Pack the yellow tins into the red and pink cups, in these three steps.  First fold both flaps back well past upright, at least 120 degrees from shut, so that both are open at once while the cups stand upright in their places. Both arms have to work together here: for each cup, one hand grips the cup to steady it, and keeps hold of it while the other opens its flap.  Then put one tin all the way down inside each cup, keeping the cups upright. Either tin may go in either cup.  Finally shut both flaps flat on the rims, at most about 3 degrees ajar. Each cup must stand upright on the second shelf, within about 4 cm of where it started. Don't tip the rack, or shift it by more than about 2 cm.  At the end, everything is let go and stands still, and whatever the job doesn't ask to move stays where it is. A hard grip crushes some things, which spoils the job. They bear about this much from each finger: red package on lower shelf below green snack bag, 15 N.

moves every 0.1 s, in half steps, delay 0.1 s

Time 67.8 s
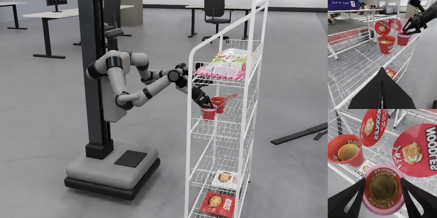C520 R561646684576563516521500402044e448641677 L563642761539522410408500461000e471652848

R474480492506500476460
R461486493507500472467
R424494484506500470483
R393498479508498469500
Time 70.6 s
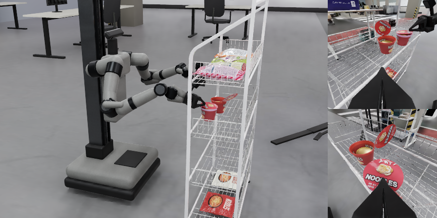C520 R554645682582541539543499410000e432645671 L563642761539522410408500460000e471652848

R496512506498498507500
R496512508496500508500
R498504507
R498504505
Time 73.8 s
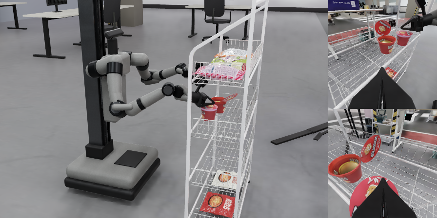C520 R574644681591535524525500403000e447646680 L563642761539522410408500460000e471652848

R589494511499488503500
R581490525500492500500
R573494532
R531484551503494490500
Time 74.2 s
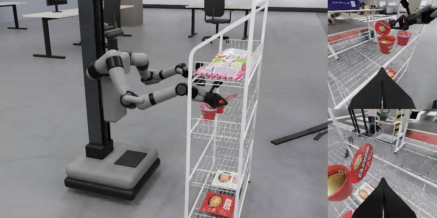C520 R587644683590535526528500404000e457640683 L563642761539522410408500460000e470652848

R488474557507492483500
R464484561505494485500
R458512555504498494500
R454520563501498504500
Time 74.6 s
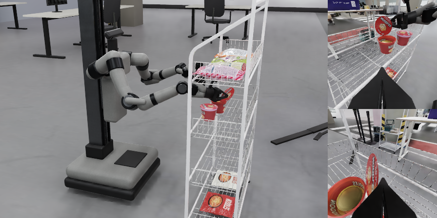C520 R584638696592524531533499405000e456644686 L563642761539522411408500460000e470652848

R453518565499498509500
R454518563496500514500
R456522562496500518500
R462530554495500521500
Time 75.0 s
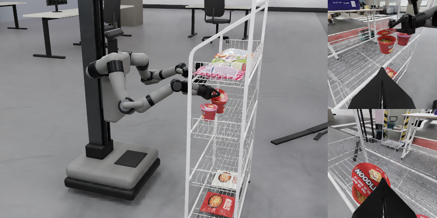C520 R574641710589533531533499406000e452649687 L563642761539522411408500460000e470652848

R470532547495500521500
R483526529495500517500
R492516520498498511500
R495512510499498509500
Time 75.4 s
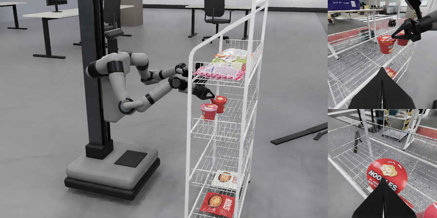C520 R571646715586542529533499405000e453650688 L563642761539522411408500460000e470652848

R497510510499500509500
R498508507498500507500
R498506505
R499506503
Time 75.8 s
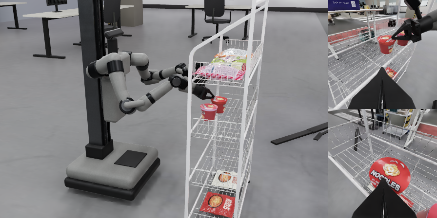C520 R571646716585544529533499405000e454649688 L563642761539522411408500460000e470652848

R499508503
R494492502
R491472499
R493474498
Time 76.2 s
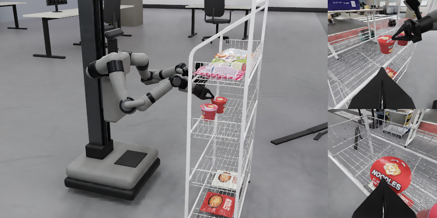C520 R570646716583547530534500406000e454649688 L563642761539522411408500460000e470652848

R499482498
R499494498
hold
hold
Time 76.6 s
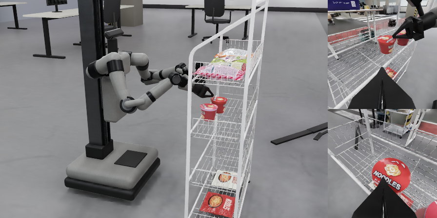C520 R570644716584546530533500406000e452650687 L563642761539522411408500460000e470652848

hold
R500496500
R500496500
R476492492504500492540 L500498500500500500540
R452488483505500485540 L500498500500500500540
R427500460505506479540 L500498500500500500540
R414516441507514476540 L500498500500500500540
R414522437508518474540 L500498500500500500540
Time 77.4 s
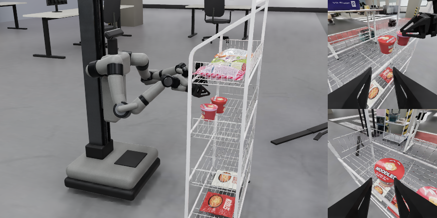C520 R557639710591530528530499405056e440657687 L563642761539522411408500460055e470652848

R422528440508520476534 L500498500500500500535
R442528455506516481517 L500498500500500500518
R459522468504512486506 L500498500500500500507e501488508
R481512483500506494500e465502495 Le501488508
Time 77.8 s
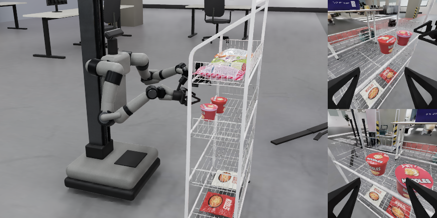C520 R545643700597515518518501402089e422667688 L563642761539522411408500460089e470652849

R494502494e487492488
hold
hold
hold
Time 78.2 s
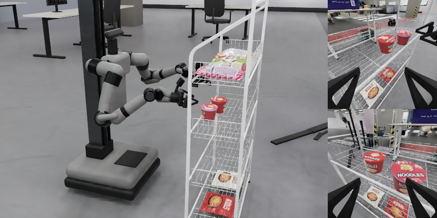C520 R544644699597514517517500401089e419667688 L563642761539522410408501461089e471651849

hold
hold
hold
hold
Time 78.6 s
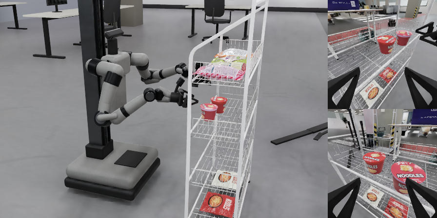C520 R544643699598514517517500401089e419667688 L563642761539522410408500460089e471651849

hold
hold
hold
hold
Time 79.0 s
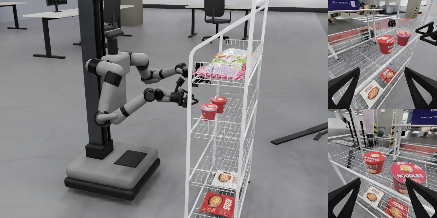C520 R544643699598514517517500401089e419667688 L563642761539522410408500461089e471651849

hold
hold
hold
hold
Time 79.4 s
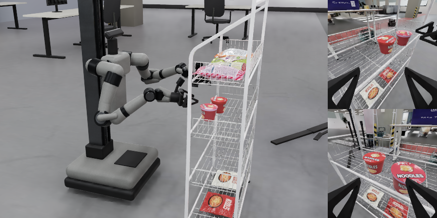C520 R544643699598514517517500401089e419667688 L563642761539522410408500461089e471651849

done
